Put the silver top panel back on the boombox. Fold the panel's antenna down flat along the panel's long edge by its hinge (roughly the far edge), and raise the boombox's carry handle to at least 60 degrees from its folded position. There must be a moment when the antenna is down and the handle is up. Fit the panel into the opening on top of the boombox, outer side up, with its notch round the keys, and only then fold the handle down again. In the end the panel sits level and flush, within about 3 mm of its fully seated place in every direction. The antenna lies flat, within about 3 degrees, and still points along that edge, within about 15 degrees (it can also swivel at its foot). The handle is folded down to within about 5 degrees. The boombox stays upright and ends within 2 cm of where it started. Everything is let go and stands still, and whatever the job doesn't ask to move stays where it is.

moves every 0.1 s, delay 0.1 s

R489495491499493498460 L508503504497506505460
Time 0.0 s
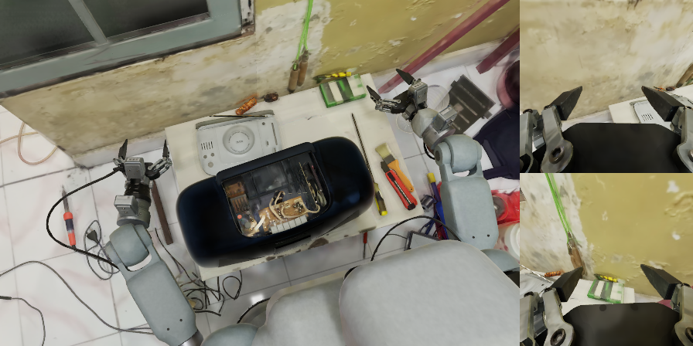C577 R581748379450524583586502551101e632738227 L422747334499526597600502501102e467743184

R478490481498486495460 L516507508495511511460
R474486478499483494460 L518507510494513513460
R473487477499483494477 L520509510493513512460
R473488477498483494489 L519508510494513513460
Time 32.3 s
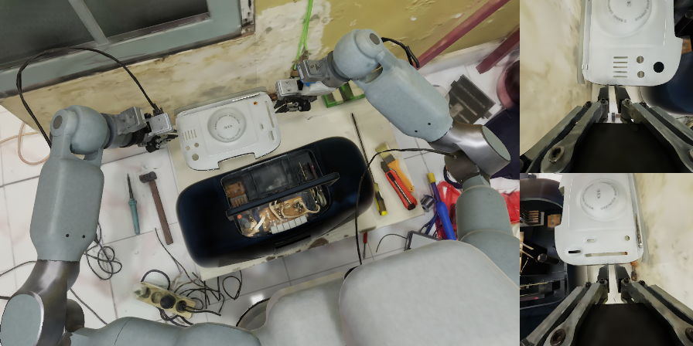C577 R510743347447584495474490596011e620709304 L447743332543586529531517406011e405681220

R517497474500496501500 L542497475499502498500
R515498474500496501500 L541499476499503497500
R514498473499496501500e527489491 L540500475500502497500
R514497473499496502500e528484492 L539500475
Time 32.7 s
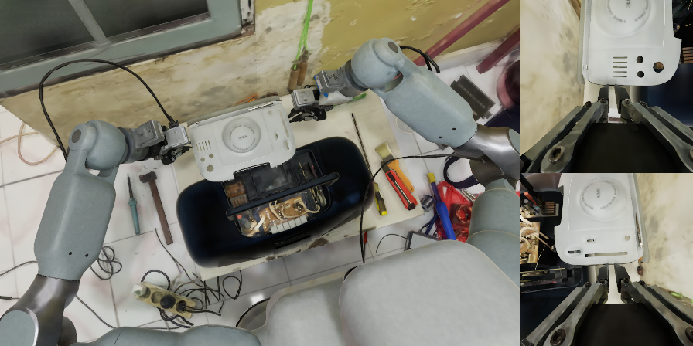C577 R518743340447585493473491596011e632705301 L456744324542586530534516407011e404678214

R514499475500496501500 L540499475500503498500
R505498481499496501500 L530498484499503498500
R503497482499496501500e512487498 L527497486500503498500
R503496482499497502500e515484498 L527497487500502497500
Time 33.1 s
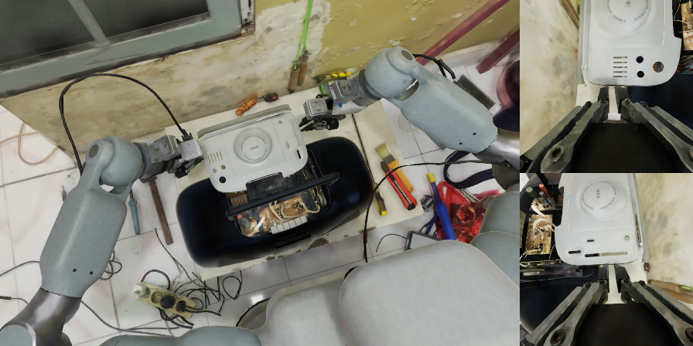C577 R525744335447585492471491595011e640700298 L462744317541586530535515407011e404677209

R504498483500497501500 L528498486500503497500
R501498484499496501500 L525498488500503497500
R499497485499496502500 L523497489500503498500
R499497486499497502500e508488499 L522497491500503498500
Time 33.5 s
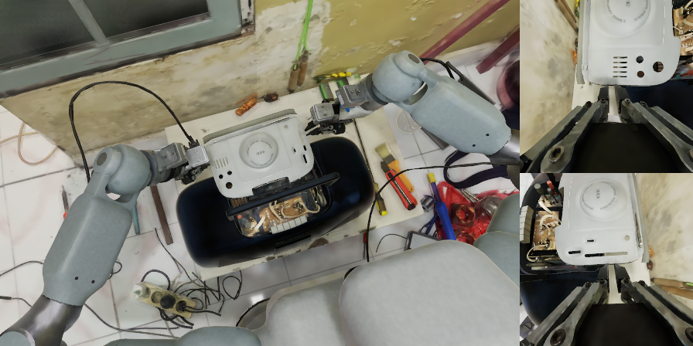C577 R528744333448585491470491595011e645696296 L466745313541586529535515408011e404677207

R498496486499497502500e508485500 L521497492500503497500
R498496487500497501500 L521497492500503497500
R498496486500497501500 L521497492500502498500
R496496487499497502500 L520497493500502498500
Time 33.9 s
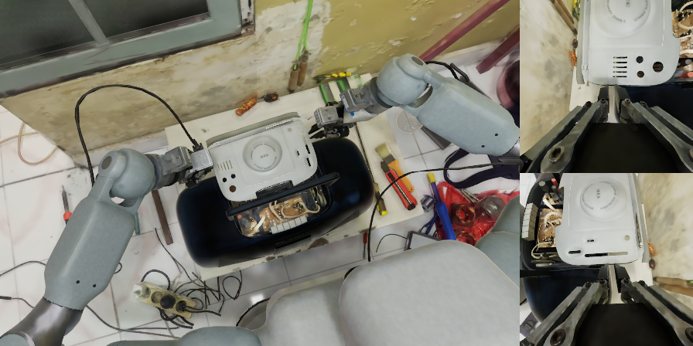C577 R530744331448585491469491595011e648692295 L468745312541586530536515408011e404676206

R494496489499497502500 L518497494500503497500
R493496491499497502500e500494503 L516497496501503497500
R492495491499498502500e500494503 L515496497501504497500
R493496491 L516496497500504498500
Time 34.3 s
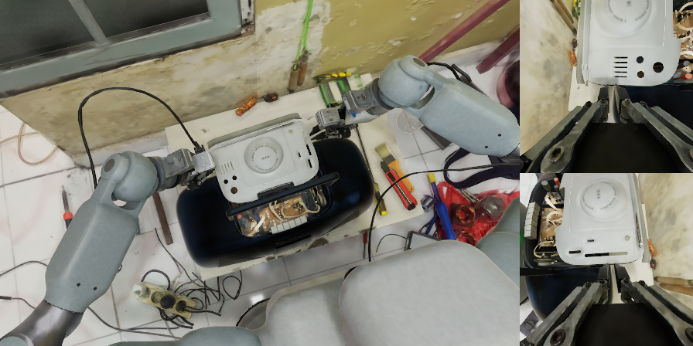C577 R531745330448585491469491595011e649691295 L469745311542586530536515408011e404676205

R493496491499497502500 L515496497500503498500
R493496491499497502500 L515496499501503498500
R493496491499497502500 L515496498501503498500
R493495491 L515496498501503497500
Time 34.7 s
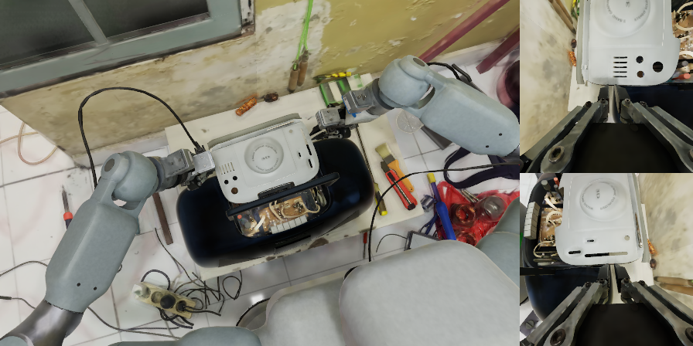C577 R531745330448585491469491595011e649691295 L469745311541586529536514408011e404676205

R493496491 L515496498501503497500
R492496491 L515497498500503498500
R492496491 L515497498500503498500
R493496491 L515496498500503498500
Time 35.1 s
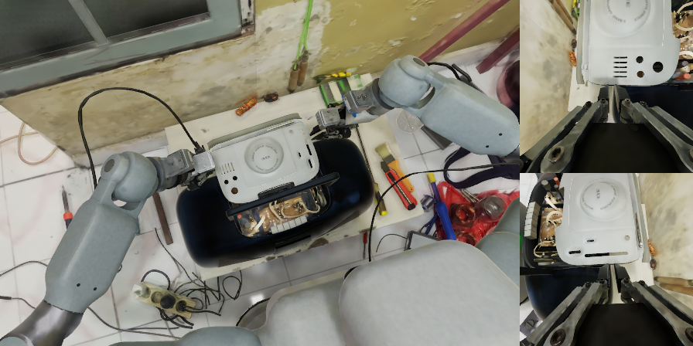C577 R531745330448585491469491595011e649691295 L469745311541586529536514408011e404676205

R492495492 L515496498501503498500
R492495492 L515496498501503498500
R492496491 L515497498501503497500
R492496491 L515497497500503497500
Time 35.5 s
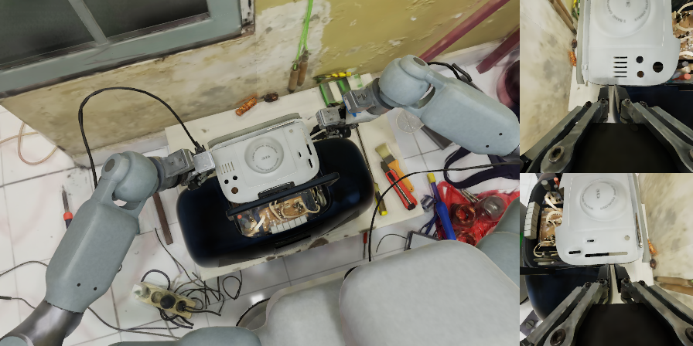C577 R531745330448585491469491595011e649690295 L469745311541586530536515408011e404676205

R492496491 L515497497500503498500
R492496491 L515496498500503498500
R492496491 L515496498500503498500
R492496491 L515496498501503498500
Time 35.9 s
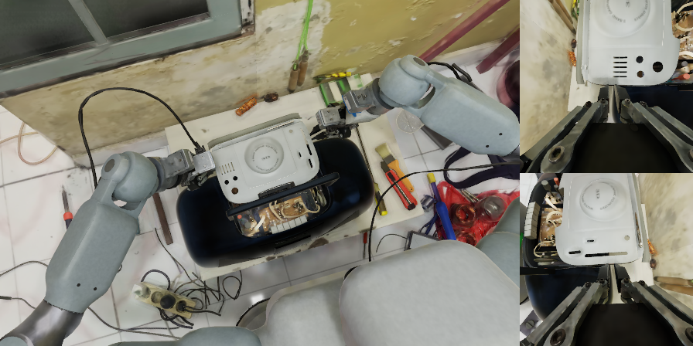C577 R531745330448585491469491595011e649690295 L469745311541586529536514408011e404676205

R492496491 L515497499501503498500
R492496491 L515497498501503497500
R492496491 L515497498500504497500
R492496491 L515496497500503498500
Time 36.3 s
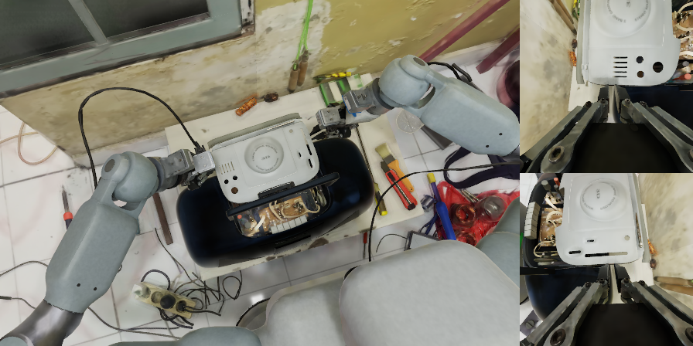C577 R531745330448585491469491595011e649690295 L469745310542586529536514408011e404676205

R492496491 L515496499501503498500
R492496491 L515496499501503498500
R492496491 L515496498501503498500
R492496491 L515496498501503498500
R492496491 L515496498501503498500
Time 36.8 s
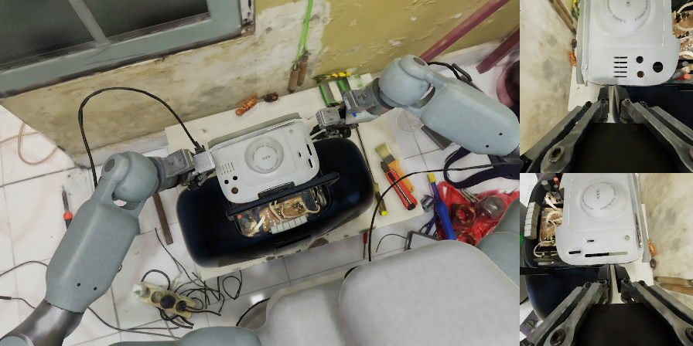C577 R531745330448585491469491595011e649690295 L469745311541586530536514408011e404676205

R492496491 L515496498500503498500
R492496491 L515496497500504497500
R492496491 L515496498501504497500
R492496491 L515497499501503498500
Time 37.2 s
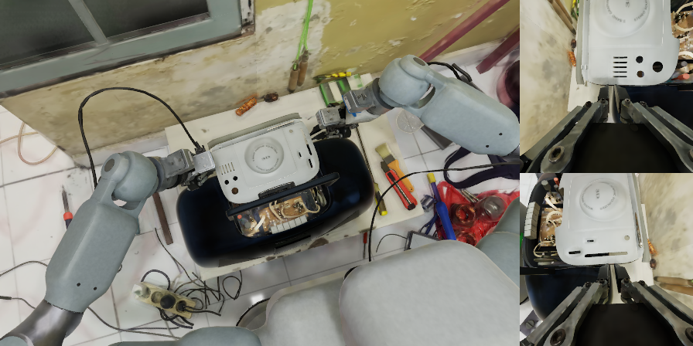C577 R531745330448585491469491595011e649690295 L469745311542586529535514408011e404676205

R492496491 L515497498500503498500
R492496491 L515497497500503498500
R492496491 L515497498501503498500
R492496491 L515496498501503498500
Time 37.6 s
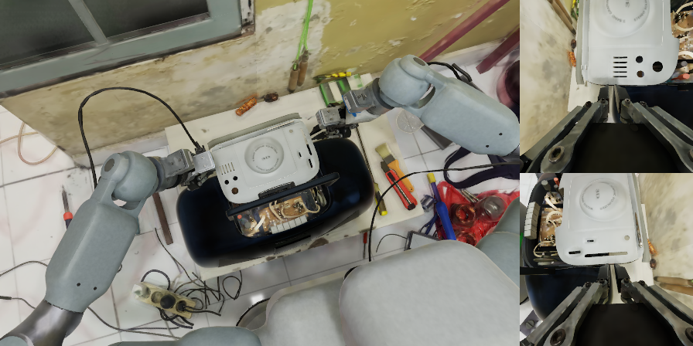C577 R531745330448585491469491595011e649690295 L469745311542586529536514408011e404676205

R492496491 L515497497500503498500
R492496491 L515497497500503498500
R492496491 L515497498500503498500
R492496491 L515497498501503498500
R492496491 L515496498501503498500
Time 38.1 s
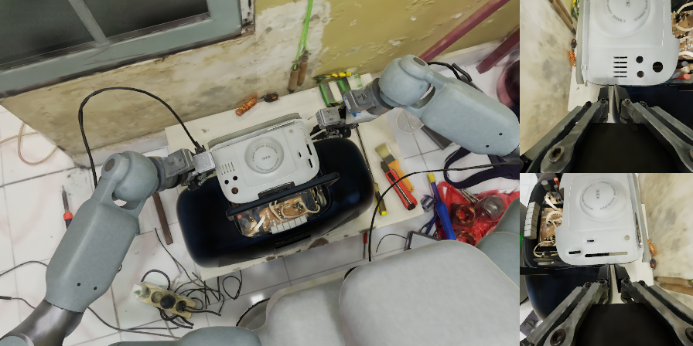C577 R531745330448585491469491595011e649690295 L469745311541586529536514408011e404676205

R492496491 L515496497501503497500
R492496491 L515497497500503497500
R492496491 L515497497500503498500
R492496491 L515497498500503498500
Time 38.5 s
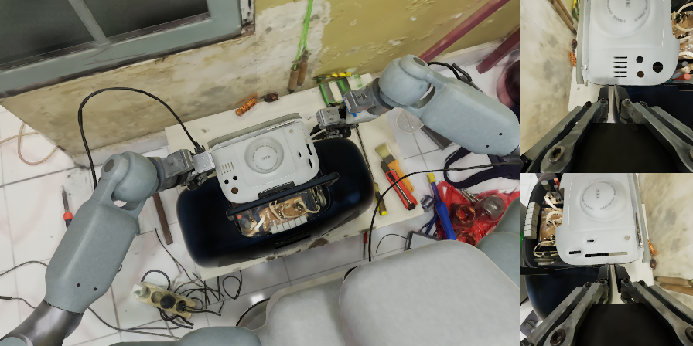C577 R531745330448585491469491595011e649690295 L469745311542586530536514408011e404676205

R492496491 L515497498501503498500
R492496491 L515496498501503498500
R492496491 L515496498500504498500
R492496491 L515497497500504498500
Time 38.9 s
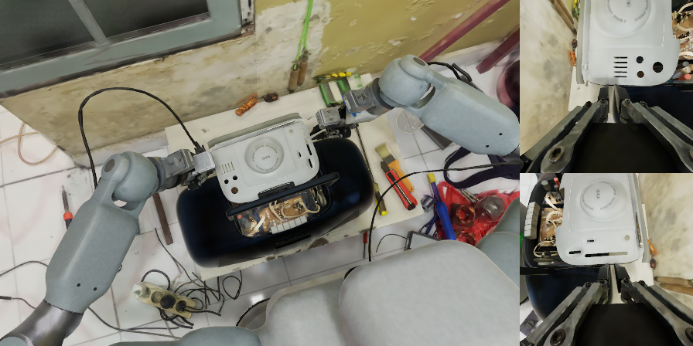C577 R531745330448585491469491595011e649690295 L469745310541586529536514408011e404676205

R492496491 L515497499501503498500
R492496491 L515497499501503497500
R492496491 L515497497500503497500
R492496491 L515497497500503497500
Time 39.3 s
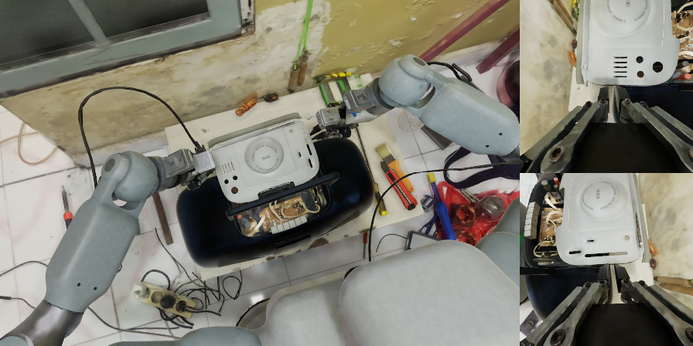C577 R531745330448585491469491595011e649690295 L469745311541586530535515408011e404676205

R492496491 L515497497500503498500
R497497484496497501500 L517498489497502497500
R501498477493497500500 L519499481494502496500
R504499474493497499500 L522499477495503495500
R503500474494497499500e507490498 L521499477495502496500
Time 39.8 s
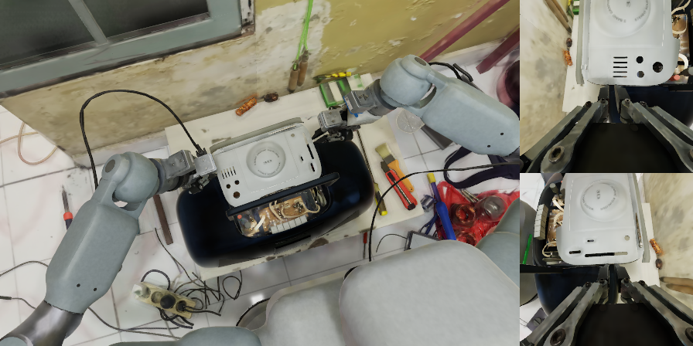C577 R533745326450585485468498595011e651689294 L471745306544587525536508407011e404675204

R502500472496498501500e510488495 L520500476497502497500
R503499473 L521500476499503498500
R503498472 L520501475500503498500
R501499474 L519500478500503498500
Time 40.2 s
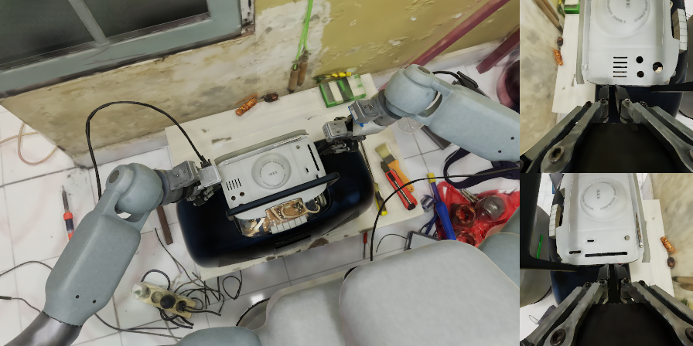C577 R536746318450585483468501595011e655686291 L475746298544587523537506407011e404673199

R499497479 L517500483500503498500
R498498483 L516500487500502498500
R498498484e504491499 L516500487500502498500
R498498484e504490499 L516500487500503498500
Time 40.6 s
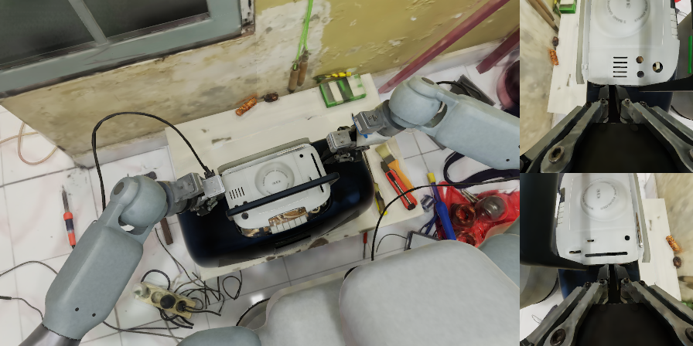C577 R538747313450585483468501595011e657685288 L476747293544587523537506407011e404671195

R497498486 L515500490500503497500
R495499488 L513501492500502497500
R495501489 L513503493
R495503490 L514504493499503498500
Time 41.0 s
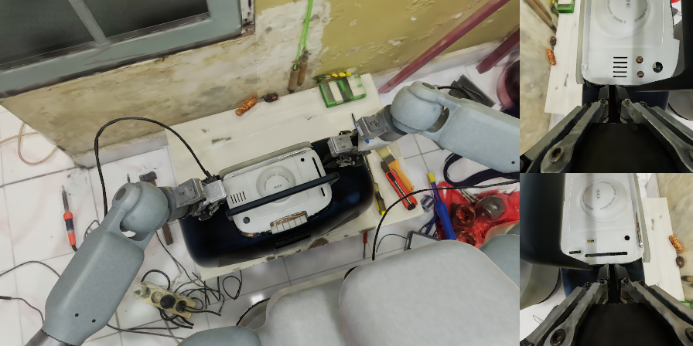C577 R539748311450585483468500595011e659683288 L477748291544587523537506407011e404670194

R495503490 L514504494499503498500
R495500492e499495503 L513501496500502498500
R494497492e499494504 L512499497500502498500
R494495493 L513498497500503498500
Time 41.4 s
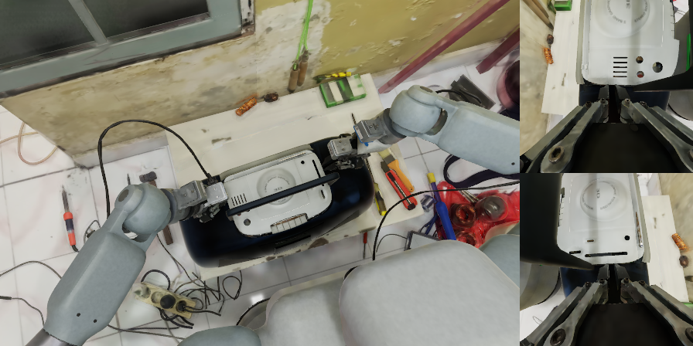C577 R539750310450585482468501595011e659682287 L477750291544587522537505407011e404670194

R494496493 L513498497500503498500
R494496493 L512498497500502498500
R494496493 L512497497500502498500
R494496493 L512497497500502497500
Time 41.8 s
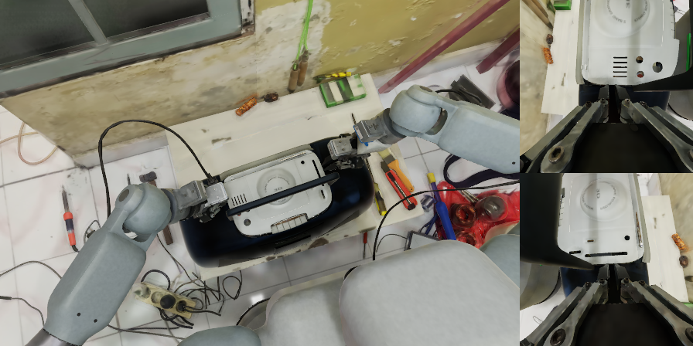C577 R539750310450585482468501595011e659681288 L477750291544587522537505407011e404670194

R494496493 L513497497501503497500
R495496494 L511498498501503498500
R496497495 L510498498500502498500
R497498496 L509498498500502498500
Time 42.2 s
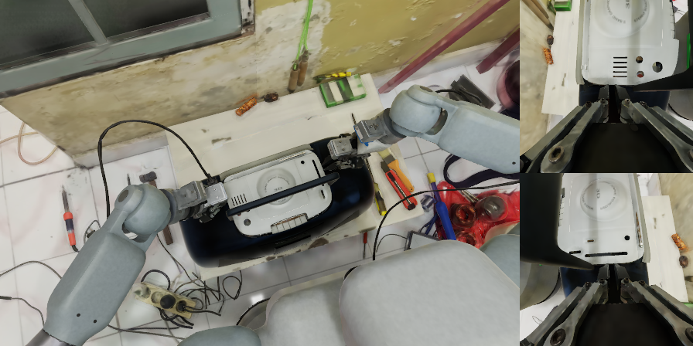C577 R539750311450585482468500595011e659681288 L477750291544587522536506407011e404670194

R498498496 L508499498500502498500
R498499497 L506499499
R499499498e500493503 L505499499
R500500498e500492503 L504499499
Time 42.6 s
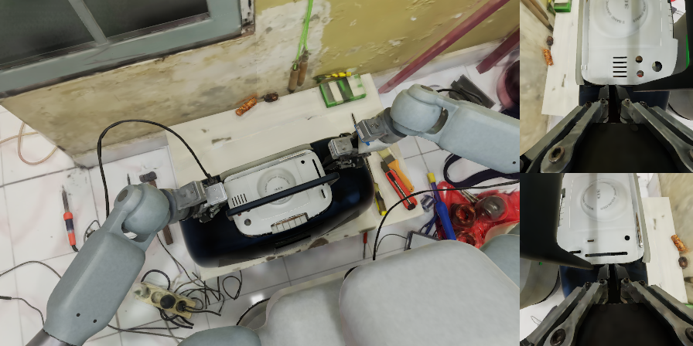C577 R539750310449584481467501594011e659681288 L477750291545587522535505407011e404670194

R501500500 L503500500
R501496506 L501500500
R501493513 L500500500
R495492524 L495498504
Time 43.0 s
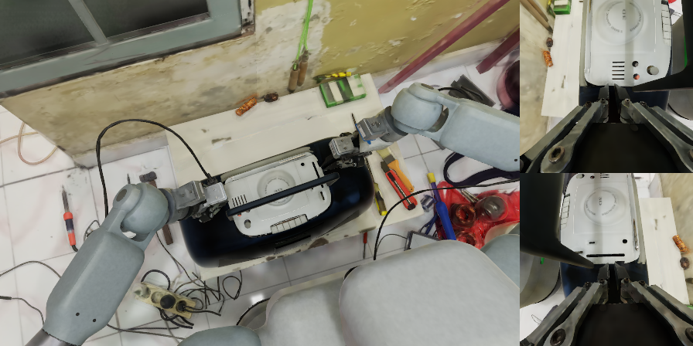C577 R540749312449584480466501594011e658680289 L478749290546586522534505406011e404670194

R489491531 L490495508
R480493529503500500500 L488493521
R474496525504500501500 L489493530
R469499516504500502500 L497495535
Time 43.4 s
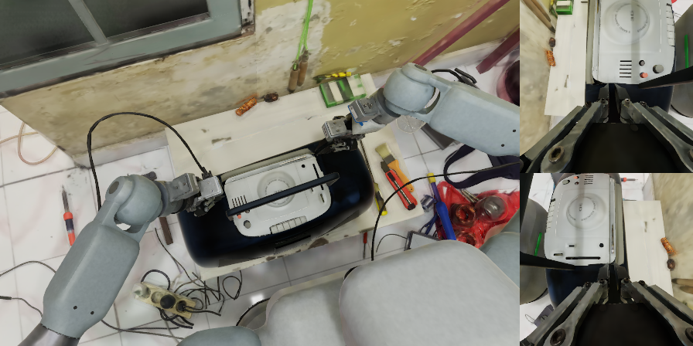C577 R532747322449584482465498594011e652681296 L474747297547586521534504406011e404673199

R469503513505501501500e480501518 L504497535502499500500
R479511505504500501500e487499512 L513502530
R492516500 L514505524502500501500
R499514499 L512505515
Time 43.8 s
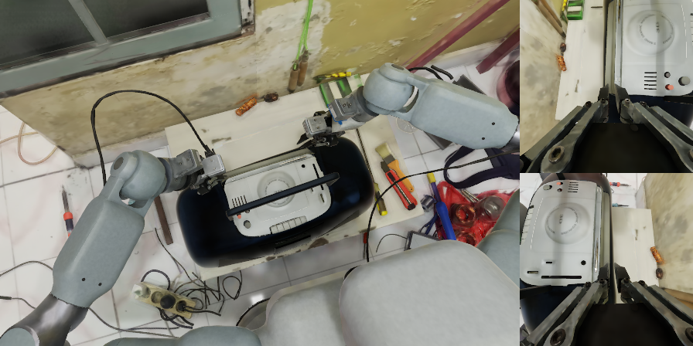C577 R523751326447584487466493594011e646682301 L478747309546586523534507406011e404679209

R499510498 L506510506
R500509497 L502515502
R501508496 L503516499
R502504496e502493501 L503513497e499497500
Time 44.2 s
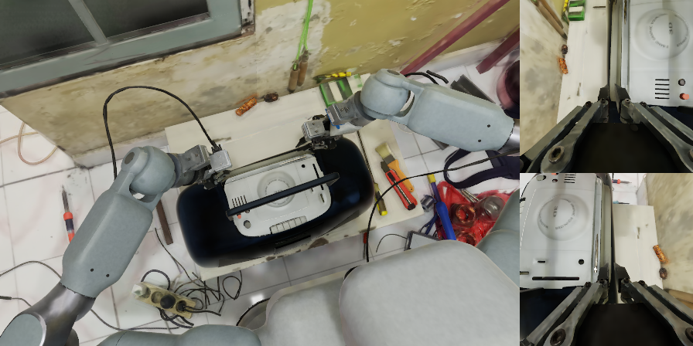C577 R523754325447584487466493594011e646683301 L480751311546586524534507406011e405681212

R502501496e502490501 L502510496e499495498
R502500498 L500507496
R501500496 L502503496
R502500495 L503502495
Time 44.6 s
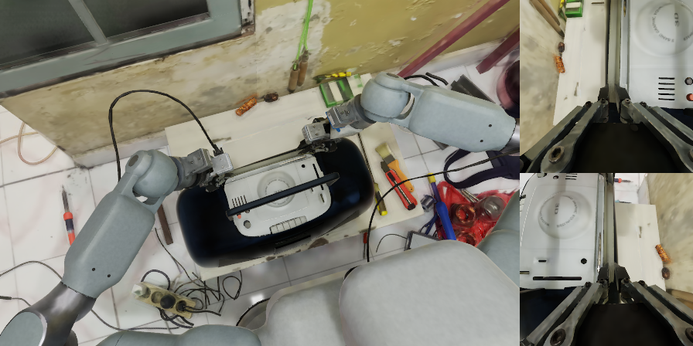C577 R524755324447584487466493594011e647681301 L480754310546586524534508406011e404680212

R502500495 L503502493
R502501495 L503502493
R502501496e501491501 L503502494
R502500498e501489502 L504502494
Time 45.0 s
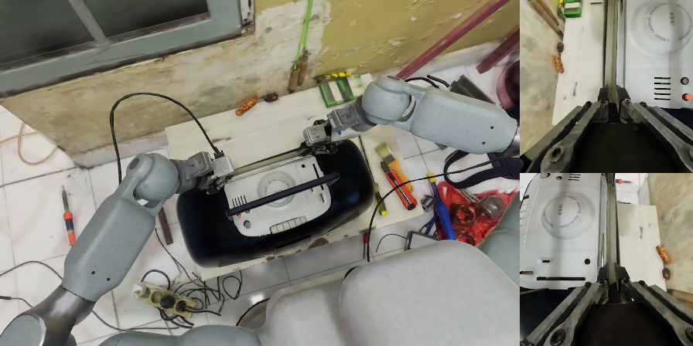C577 R524755322447584487466493594011e648681300 L481754308546586524534508406011e404680211

L503502495
L502501496
L502501497
L502502498
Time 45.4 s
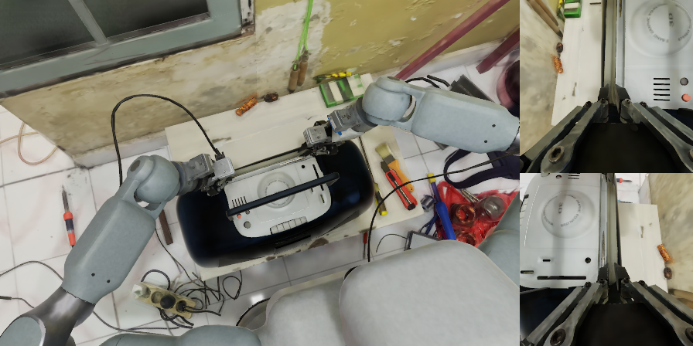C577 R524755322447584487466493594011e648679301 L481754308546586524534508406011e404680210

L502502498
L502501498
L502501498
L502502498
L502502498
L502501498
L502501498
L502502498
L502502498
L502501498
L502501498
L502502498
L502502498
L502501498
L502501498
L502502498
L502502498
L502501498
L502501498
L502502498
L502502498
L502501498
L502501498
L502501497
L503501495
L503501494
L503501494
L503501496
L503502497
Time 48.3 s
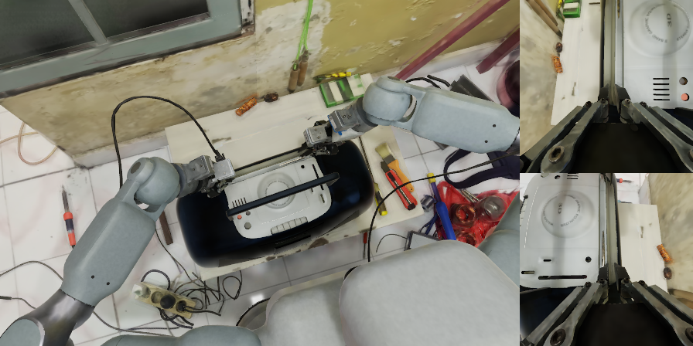C577 R524755322447584487466493594011e648678301 L481754307546586524535508407011e404679210

L503502497
L503502497
L503502497
L503501497
L503501497
L502501497
L502501497
L503501497
L503501497
L502501497
L502501497
L503501497
L503501497
L502501497
L502501497
L503501497
L503501497
L502501497
L502501497
L503501497
L503501497
L502501497
L502501497
L503501497
L503501497
R501489503500500501500 L500496502
R502477506500500502500 L498491507
R513473504500499508500 L492486508501500500540
R523475499499498513500 L486483507503499501540
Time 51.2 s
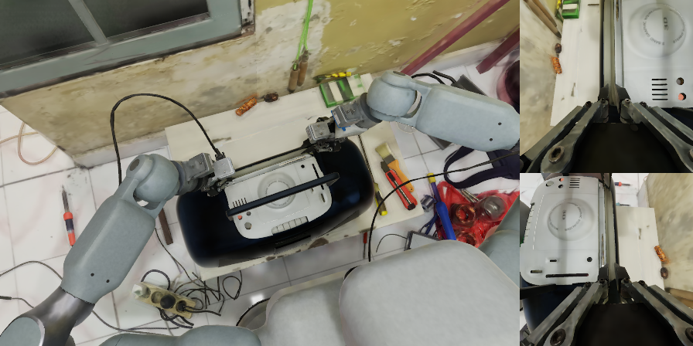C577 R526747323442581486465491593011e652676297 L481751308546586523534507406022e404679209

R528483497498499511500 L486484504503499501540
R525482494498499511500 L484485502504500501540
R526480491498498512500 L480487500504500501540
R526483492499499511500 L478489500504500502536
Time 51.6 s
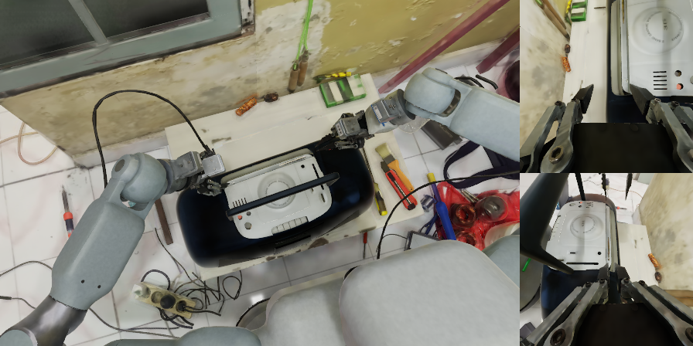C577 R537739321429569483465487593011e663672284 L473746308545585528534512407081e404675205

R523485486499499511500 L479489501504500502521
R522484479498498511500 L478489501504500502509
R523484477498498510500 L477488501505499502500
R514492486499499505500 L485493502503499501500
